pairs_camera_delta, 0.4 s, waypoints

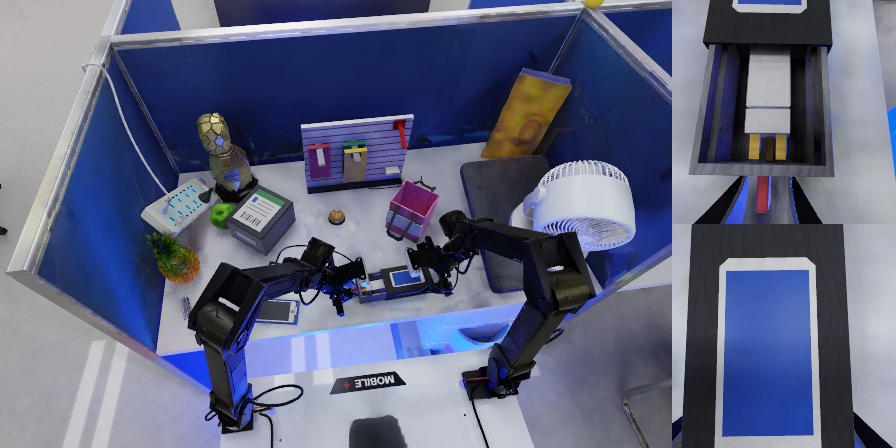R 227 148 999, -50 55 67, -17 -82 55, 72. L 46 178 985, 65 33 68, 17 81 -56, 25. Camera 939, 0 -56 -83

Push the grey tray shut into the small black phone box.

R: position x=+0 y=+0 z=+1 rotation rx=+0.2 ry=+0.4 rz=+0.1 grip=-41 | L: position x=+58 y=-12 z=+3 rotation rx=+1.4 ry=+3.9 rz=-2.6 grip=-1
